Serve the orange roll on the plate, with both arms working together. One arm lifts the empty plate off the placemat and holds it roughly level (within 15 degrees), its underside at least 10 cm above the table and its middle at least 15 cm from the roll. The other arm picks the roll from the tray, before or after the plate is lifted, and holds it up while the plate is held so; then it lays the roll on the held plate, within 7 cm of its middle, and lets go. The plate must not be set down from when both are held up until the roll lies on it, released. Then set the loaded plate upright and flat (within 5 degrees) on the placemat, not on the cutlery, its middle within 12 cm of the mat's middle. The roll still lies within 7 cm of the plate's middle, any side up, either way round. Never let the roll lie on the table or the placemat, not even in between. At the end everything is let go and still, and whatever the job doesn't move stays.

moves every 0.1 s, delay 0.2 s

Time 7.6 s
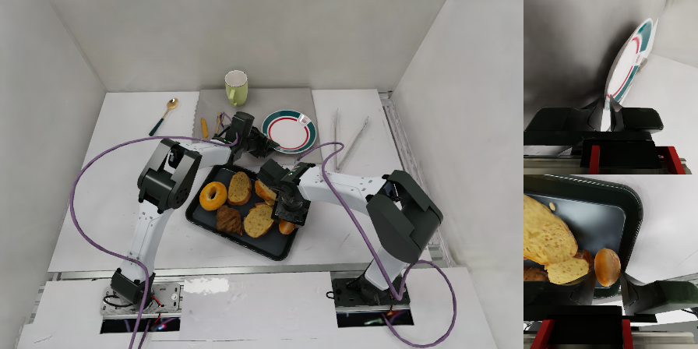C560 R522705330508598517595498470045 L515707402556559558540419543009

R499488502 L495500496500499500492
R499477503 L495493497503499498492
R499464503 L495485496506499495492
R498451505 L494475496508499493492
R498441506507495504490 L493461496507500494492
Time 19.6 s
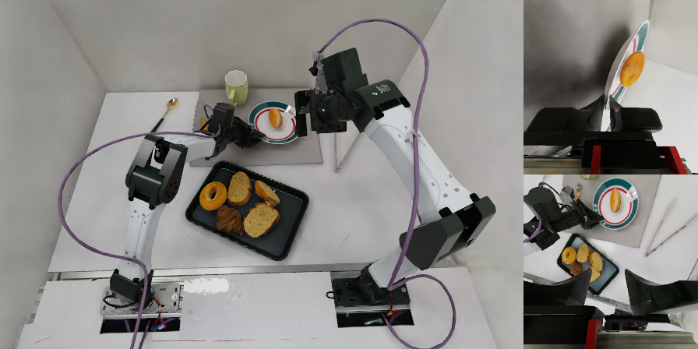C560 R531644369472578557596516525068 L502703410557555561538417540008

L500520502
L500518501
L500516501
L500514501
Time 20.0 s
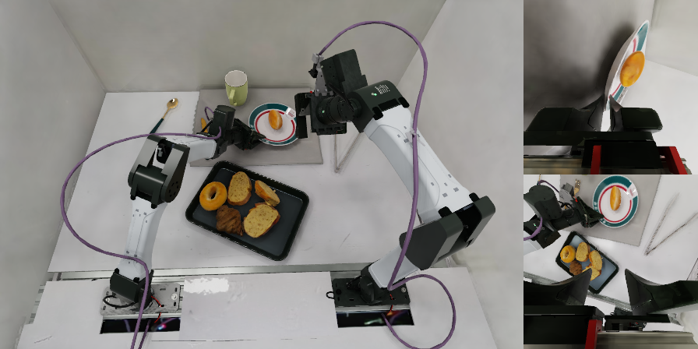C560 R531644369473578556596516525068 L502705410557555561538416540008

L500513501
L500514500
L500514500
L500514500
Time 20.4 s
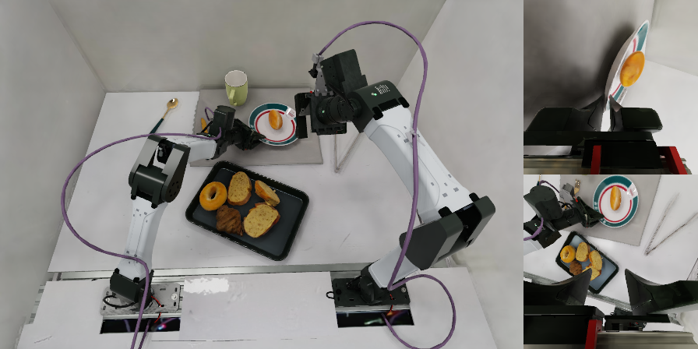C560 R531644369473578556596516525068 L502705411557554561538416540008

L500514500
L500514500
L500513500
L499511499
L498510498
L497510498497499501493
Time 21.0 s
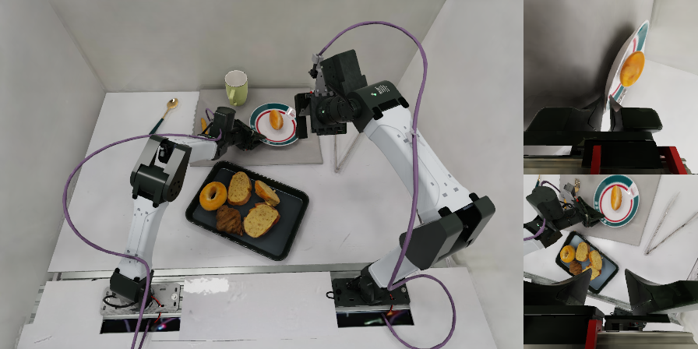C560 R531644369473578556596516525068 L503706411559553561537415538008

L497510498497499501493
L497509498497499501493
L497509498497499502493
L497509497497499502493
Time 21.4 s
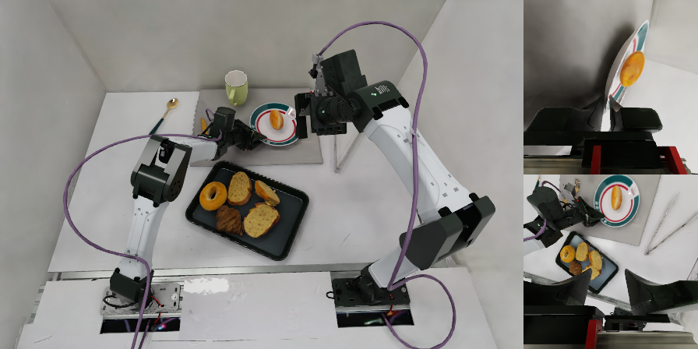C560 R531644369473578556596516525068 L503706411559552562536415537008

L497510497497499502493
L497509497497499502493
L496509498497499502493
L497509497497499502493
L496509498497499502493
L497509497497499502493
L496510498497499502493
L496510497497499502493
L497514497497499502493
L496518498497499502493
L497519498497499502514
L497519498496499502509
L497517498495499502524
L498512499495499502515
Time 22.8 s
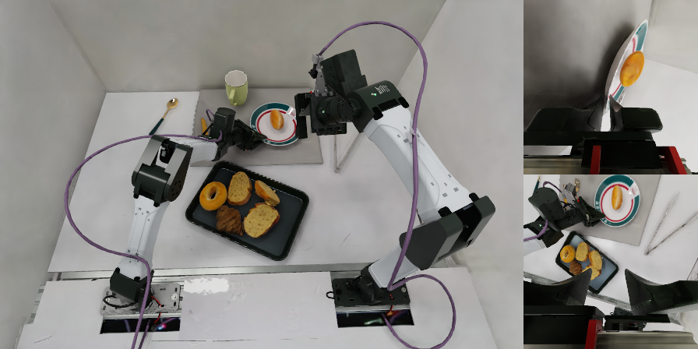C560 R531644369473578556596516525068 L504707412560551562536414536018

L491508491495499503512
L483509483494498503500
L476508474493498504500
L471502470493498504500
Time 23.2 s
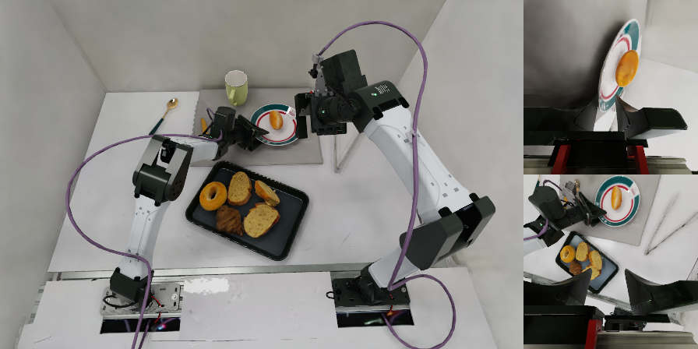C560 R531644369473578556596516525068 L504706412561549563535413534032

L470497469493498505500
L471491471495499504500
L471477470496499503500
L470464468497500502500
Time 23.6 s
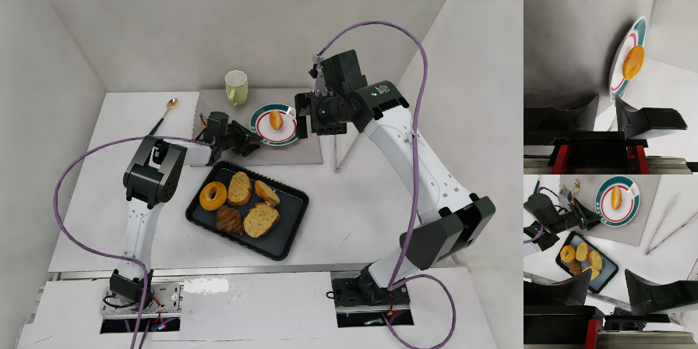C560 R531644369473578556596516525068 L497706405559552562536415538032

L471460469497500502500
L473463470496500503500
L480483475494500504500
L486505477491500504500
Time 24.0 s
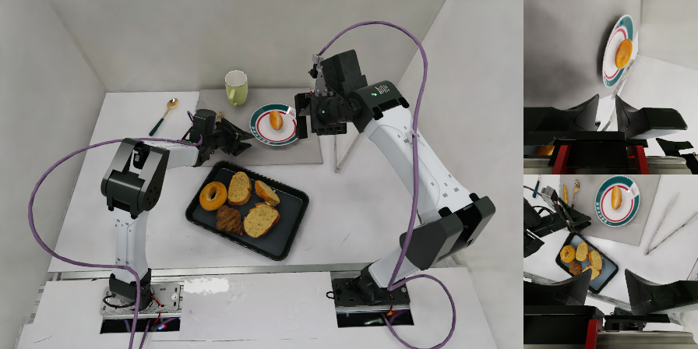C560 R531644369473578556596516525068 L490691400560548564534412533032

L490520480489500505500
L491525480489499505500
L491522483490499505500
L491520484491499504500
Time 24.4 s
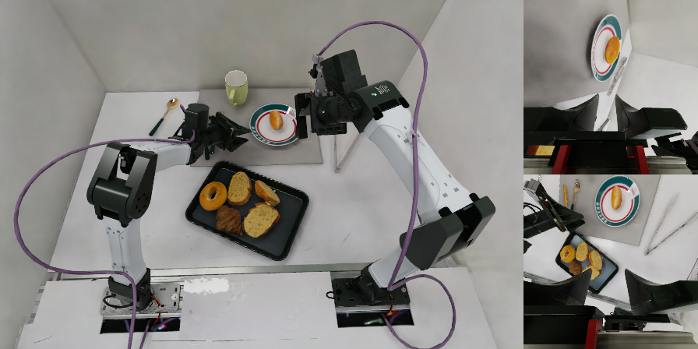C560 R531644369473578556596516525068 L489687399561547564534412533032

L492518485491499504500
L492518485491499504500
L492518485491499504500
L492518485491499504500
L492518485491499504500
L492516486492499504500
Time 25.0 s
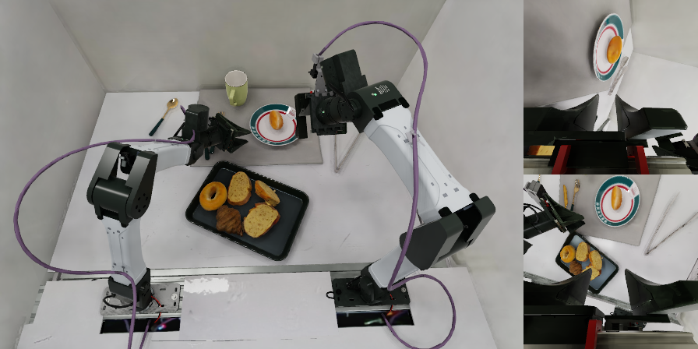C560 R531644369473578556596516525068 L489688398560548563535412533032

L494510490494499503500
L496502496497499502500
L497497499
L497496500
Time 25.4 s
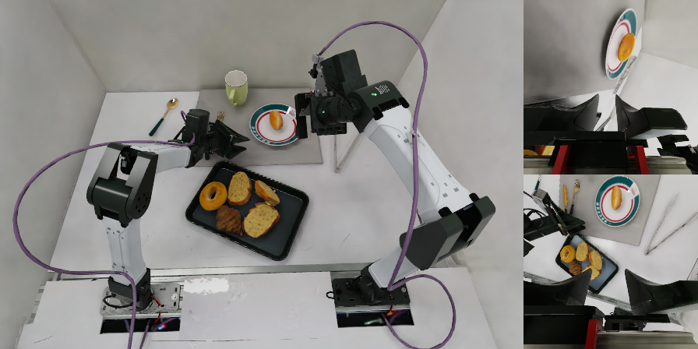C560 R531644369473578556596516525068 L488693395559554560537416540032

L497495500
L497495501
L497495501
L497495501
L497495501
L498495501
L498495501
L498495501
L498495501
L498495501
L498495501
L498497501
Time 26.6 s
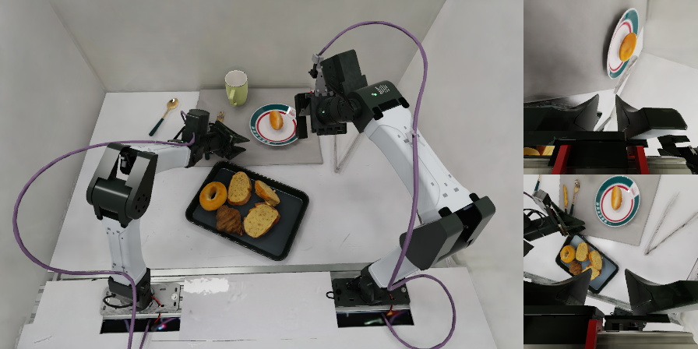C560 R531644369473578556596516525068 L487693394559555559537416540032

L498499501
L498501502
L498502501
L499502501
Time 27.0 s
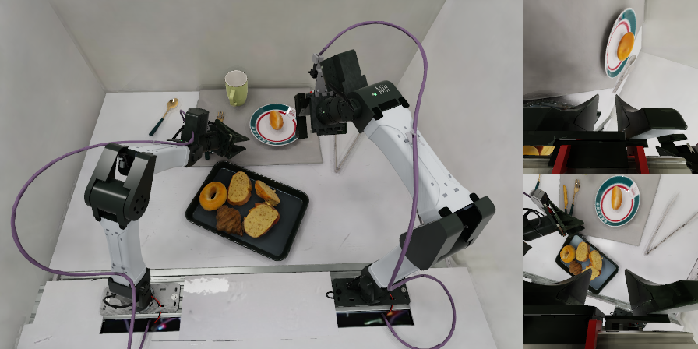C560 R531644369473578556596516525068 L487691394559554560537416540032

L499502501
L499502501
L499502501
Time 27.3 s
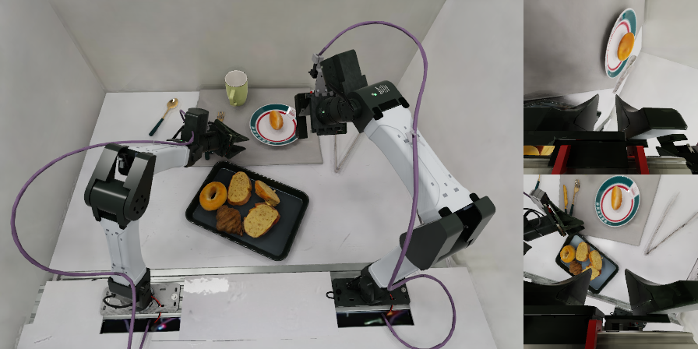C560 R531644369473578556596516525068 L487691394559555560537416540032

done
